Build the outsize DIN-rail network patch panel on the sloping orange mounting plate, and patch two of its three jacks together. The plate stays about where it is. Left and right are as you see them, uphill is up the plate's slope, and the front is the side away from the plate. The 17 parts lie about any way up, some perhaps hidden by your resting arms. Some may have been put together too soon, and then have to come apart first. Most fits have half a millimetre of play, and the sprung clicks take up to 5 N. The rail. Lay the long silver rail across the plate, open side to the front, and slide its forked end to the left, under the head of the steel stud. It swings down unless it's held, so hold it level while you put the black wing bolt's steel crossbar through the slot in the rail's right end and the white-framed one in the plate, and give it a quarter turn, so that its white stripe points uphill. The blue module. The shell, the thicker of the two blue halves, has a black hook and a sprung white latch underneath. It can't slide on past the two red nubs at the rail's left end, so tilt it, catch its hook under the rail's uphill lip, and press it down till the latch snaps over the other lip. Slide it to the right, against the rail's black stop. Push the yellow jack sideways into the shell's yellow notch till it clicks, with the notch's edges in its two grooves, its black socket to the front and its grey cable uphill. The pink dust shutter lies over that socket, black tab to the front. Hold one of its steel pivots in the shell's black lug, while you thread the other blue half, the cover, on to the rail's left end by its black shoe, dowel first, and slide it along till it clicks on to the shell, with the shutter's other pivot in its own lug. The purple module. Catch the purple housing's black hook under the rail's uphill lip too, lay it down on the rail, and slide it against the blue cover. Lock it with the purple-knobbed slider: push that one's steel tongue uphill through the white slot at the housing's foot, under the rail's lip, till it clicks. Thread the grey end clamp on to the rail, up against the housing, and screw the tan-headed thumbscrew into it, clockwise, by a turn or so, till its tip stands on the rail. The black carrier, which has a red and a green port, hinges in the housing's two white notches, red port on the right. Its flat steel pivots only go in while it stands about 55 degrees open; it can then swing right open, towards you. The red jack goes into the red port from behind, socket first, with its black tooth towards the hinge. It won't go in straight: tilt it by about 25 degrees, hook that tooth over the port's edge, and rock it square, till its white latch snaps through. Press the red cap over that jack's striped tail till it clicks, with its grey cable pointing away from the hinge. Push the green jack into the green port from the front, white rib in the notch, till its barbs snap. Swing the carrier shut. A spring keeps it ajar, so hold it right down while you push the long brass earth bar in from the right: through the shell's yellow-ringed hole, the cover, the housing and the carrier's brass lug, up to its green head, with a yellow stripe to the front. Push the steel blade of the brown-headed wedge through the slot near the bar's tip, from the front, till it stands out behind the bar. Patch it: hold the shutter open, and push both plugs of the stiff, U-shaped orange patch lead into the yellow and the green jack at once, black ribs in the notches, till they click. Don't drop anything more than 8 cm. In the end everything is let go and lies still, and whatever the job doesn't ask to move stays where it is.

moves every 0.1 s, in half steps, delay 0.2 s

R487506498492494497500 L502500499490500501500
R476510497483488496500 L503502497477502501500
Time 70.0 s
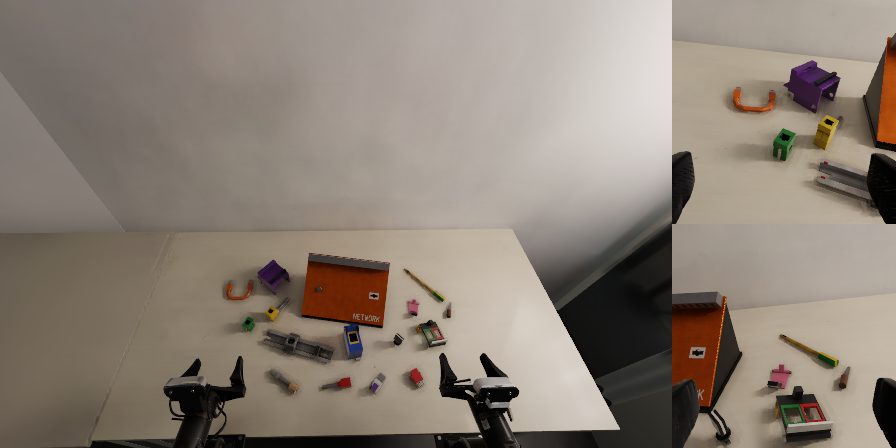C548 R580682310492519598599510506100 L432690308497531595599489507100

R476508500464488492500 L504484502457504502500
R483500504447490490500 L504464507446504502500
R489490512438494490500 L504446523439506502500
R494486518434494488500 L505440533439508505500
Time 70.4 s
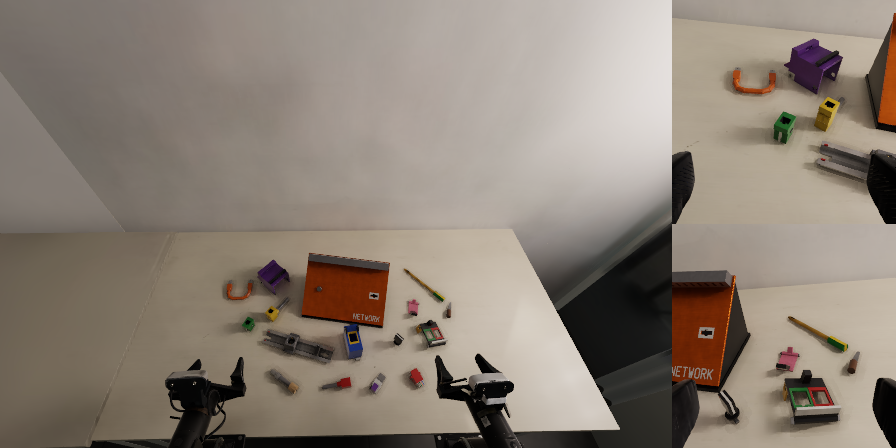C548 R577684310488527595599509510100 L432691307497542591599491507100

R490478525439492487500 L526430549447520509500
R486472530442490484500 L550420558455532509500
R476452542454486484500 L577418565464542510500
R462434551464478483500 L594418567468548512500
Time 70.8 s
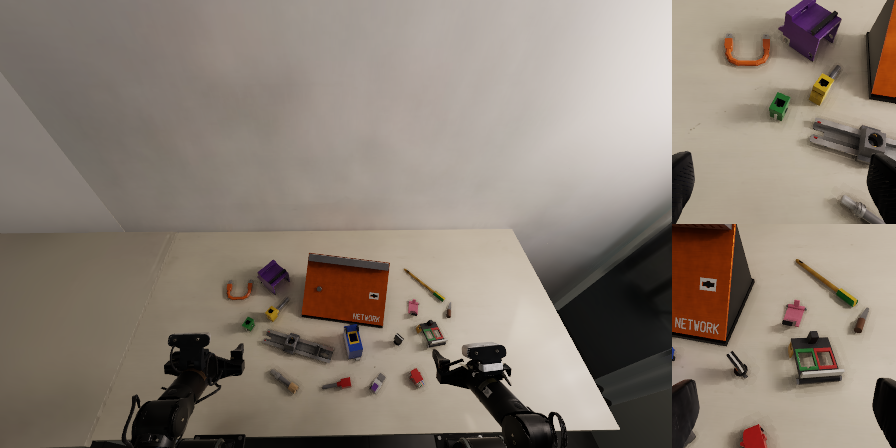C548 R575681313485562577599507513100 L435679313502571571600496502100

R443428557473472487500 L588438554475540511500
R436432558474470485500 L571458539481532511500
R447454546481476487500 L540482519488518508500
R462470533487482488500 L518492508494510505500
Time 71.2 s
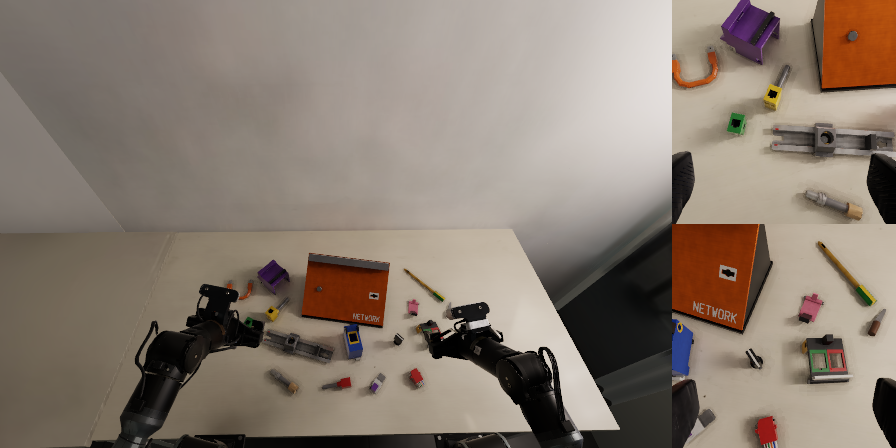C548 R567670321482577561597504524100 L449666323513581557598499479100

R482488516492490491500 L505500503497504503500
R494496508495496494500 L503496503
L503496503
L503496503
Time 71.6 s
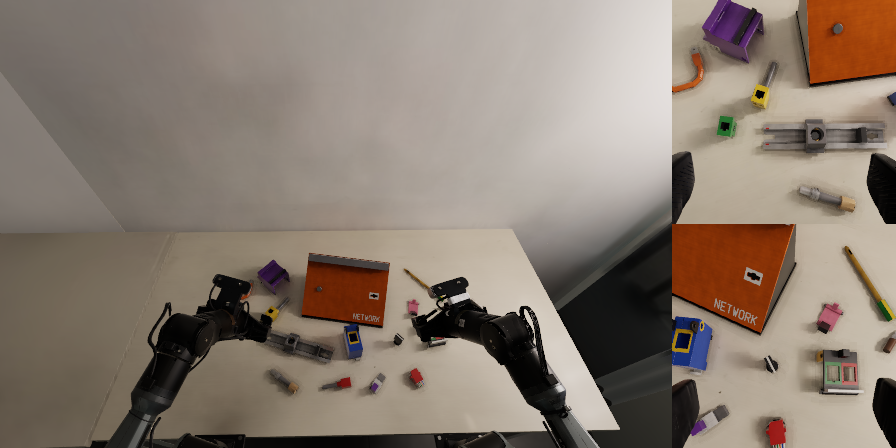C548 R561665326480583553595502532100 L452666325514584552597500474100

R503500503 L503498503
R503500503
hold
hold
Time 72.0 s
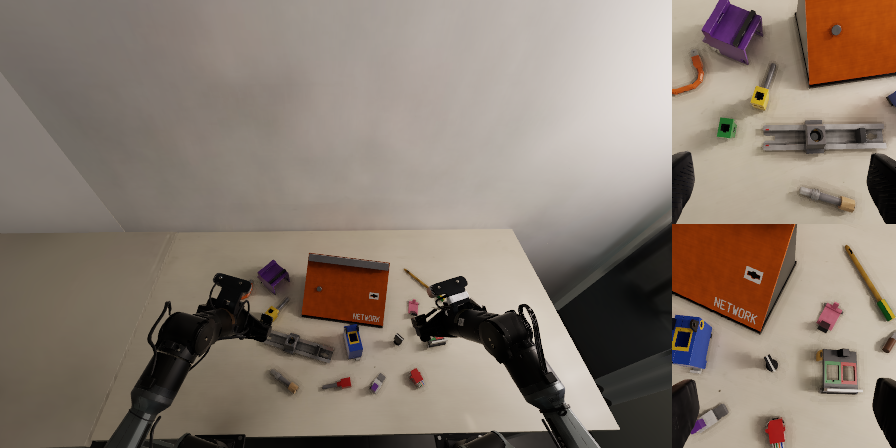C548 R561665326481583552594501533100 L452665325514584552596500473100

hold
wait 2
R495512507496494495491 L501512504493492495500
R489526515491490492491 L505524509485484489500
R478566527477476483471 L508552519468466478490
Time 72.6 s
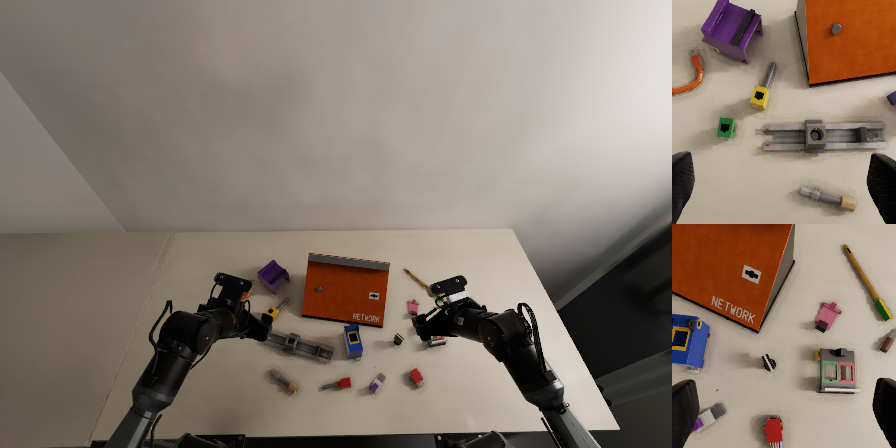C548 R561665327482583552594500533098 L452665325514585552596500473100

R467600536467466473475 L511576525454448468490
R462630533458458470461 L514592525445436460487
R461644525454456471473 L512596524441428459492
R468642515455456472481 L510592521441424459488
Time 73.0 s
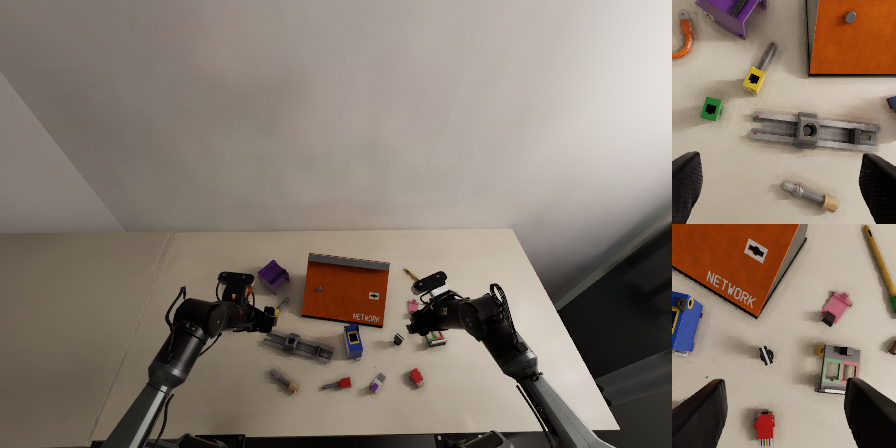C548 R558677331485591538589496545062 L454674328514591539599489491089

R471640509458456476494 L508590519442422460492
R479622503467464483500 L509586516442422463488
R486604499477474488500 L507584515442422466492
R491568502490484495500 L505582512441420469494
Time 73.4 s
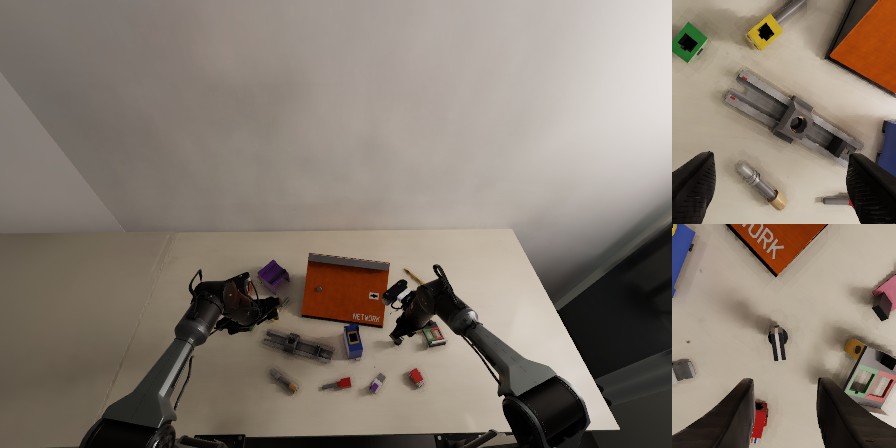C548 R553701333496600508575498566037 L455691332522597514590474536074

R494544500497492500500 L503580510440420470500
R499522498 L504576507440420473500
R500512497 L504574507441420474500
R502508496 L511566504453436479500
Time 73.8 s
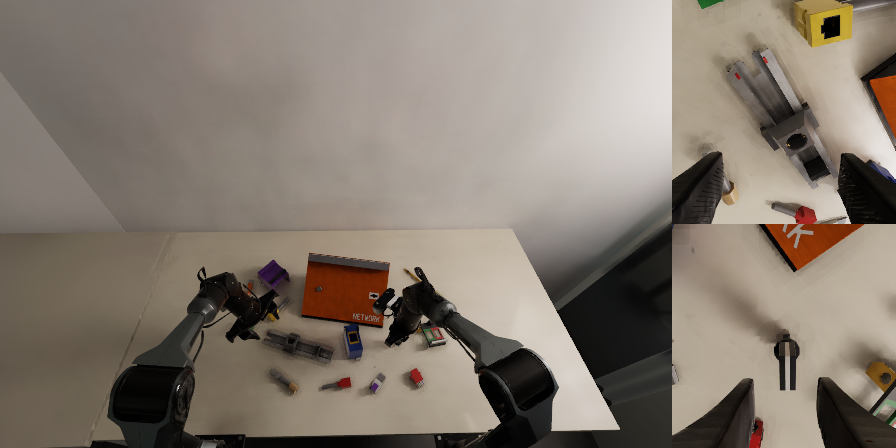C548 R552712333499600501570500572037 L455703333532595497566480572067

R502506496 L516562500464450483500
R500504497 L517546498480470489500
R500504497 L516536497489480494500
R500504497 L510520497495488497500
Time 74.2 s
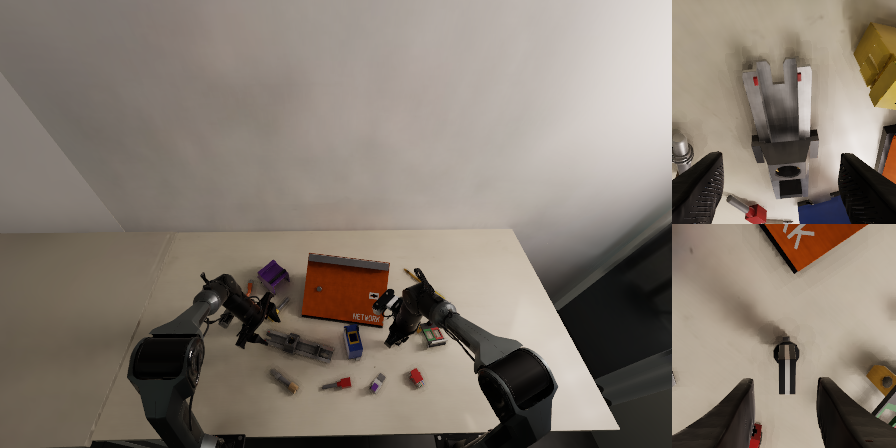C548 R552713333499600501569500572037 L457715334545588485536498593067

R500502497 L506510498496490498500
L503504497497492500500
L503504497497494500500
L503502497499494498500
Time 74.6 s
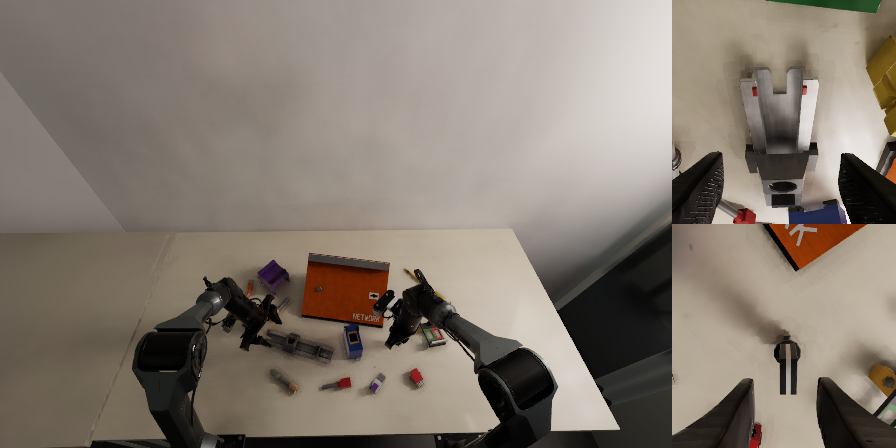C548 R552713333499600501569500573037 L458719334548586485530501595067

L503502497499494498500
L502502496
hold
hold
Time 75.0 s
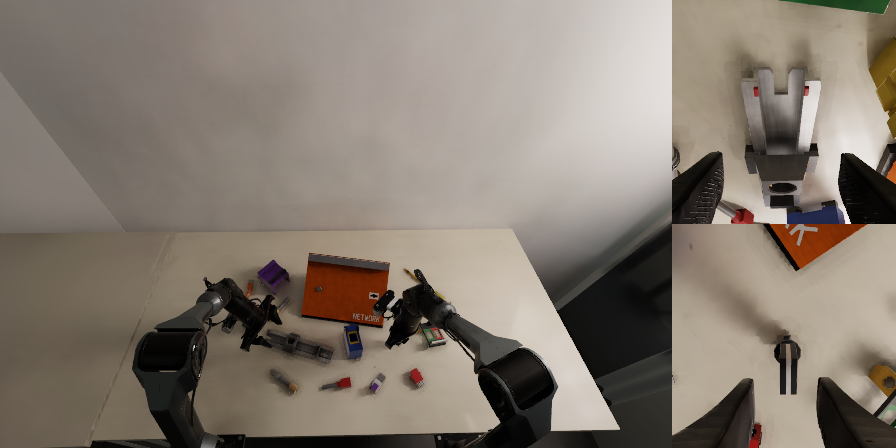C548 R552714333499600501568500573037 L458719334548586485528501596067

hold
hold
L504506502
L510512499
L514522498
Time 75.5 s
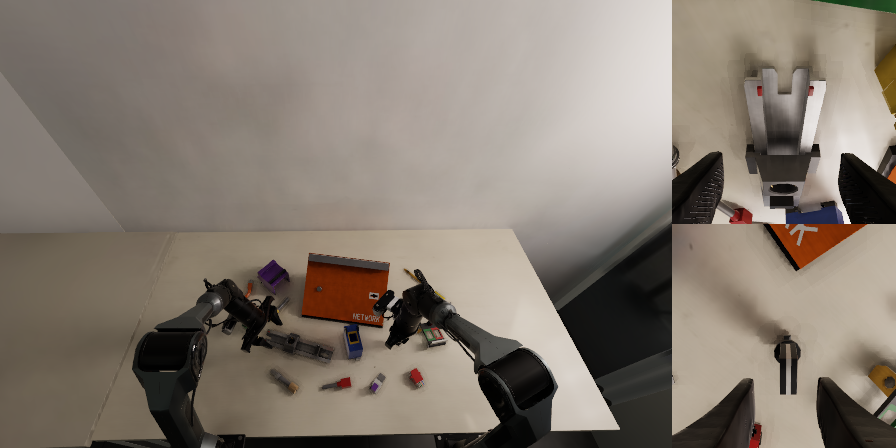C548 R552714333499600501568500573037 L459720333549586485527502596067

L517528496
L517530496
L512522495
L510520497
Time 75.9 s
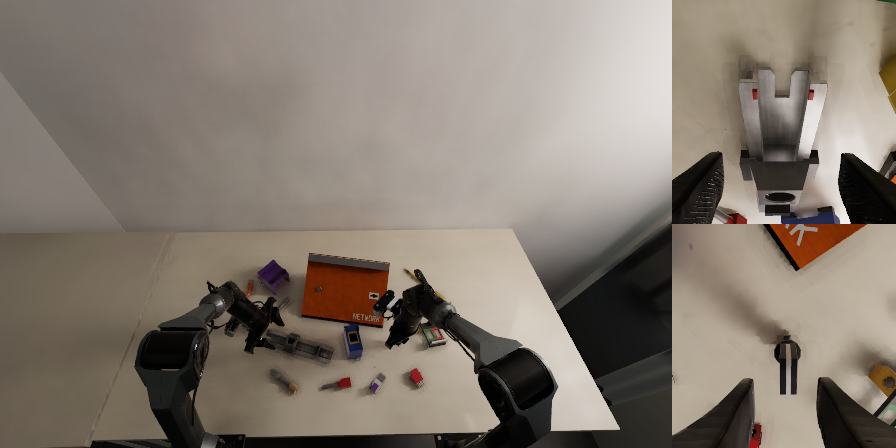C548 R552714333499600501568500573037 L460722333549586486525501597067

L510518497
L512520495
L512522495
L512522495
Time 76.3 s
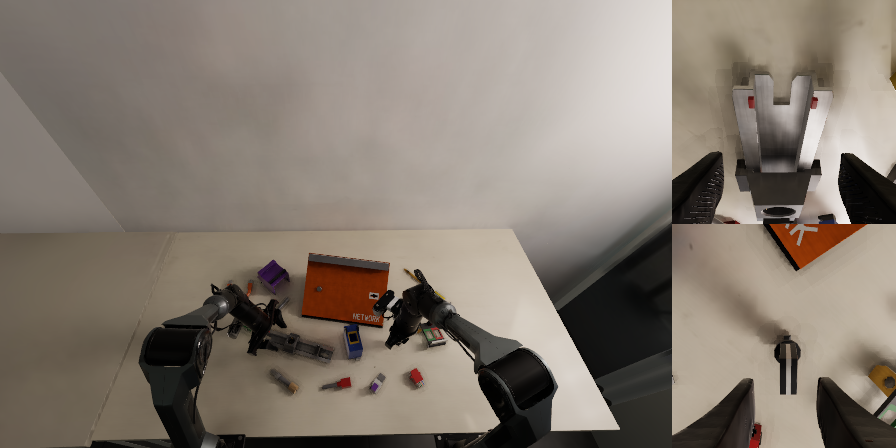C548 R552714333499600501568500573037 L462725333549586486525501597067

L509518495
L505512496
L503508497
L502506496
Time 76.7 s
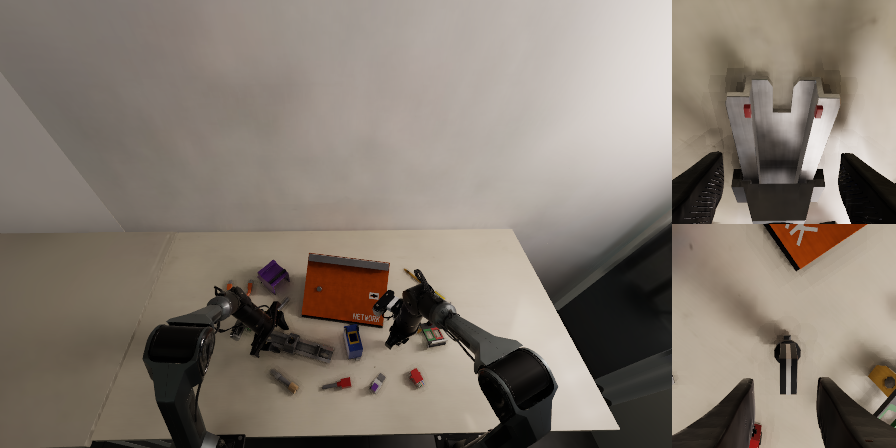C548 R552714333499600501568500573037 L463727333549586486525501597067

L502506496
L502506496
L503504497
hold
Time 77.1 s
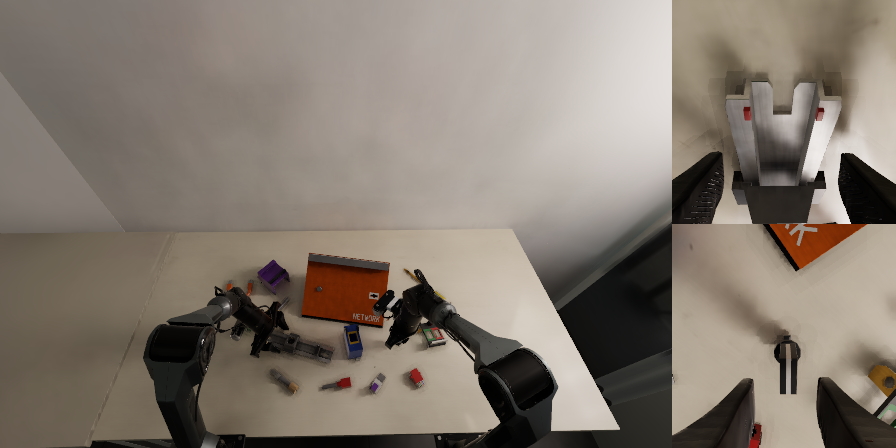C548 R552713333499600501568500573037 L463728333549586486525501597067

hold
hold
hold
L500500500500500500460
L500500500500500500460
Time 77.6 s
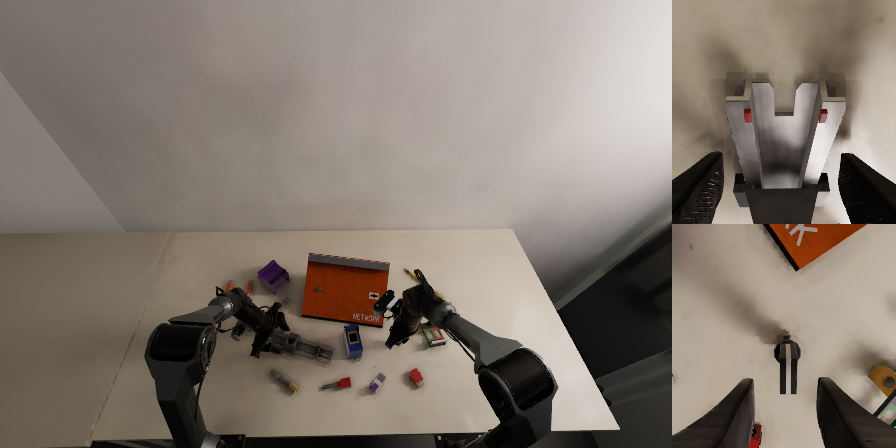C548 R552713333499600501568500573037 L464728332549586485526502596067

L500500500500500500460
L500500500500500500460
L500500500500500500460
L500500500500500500460
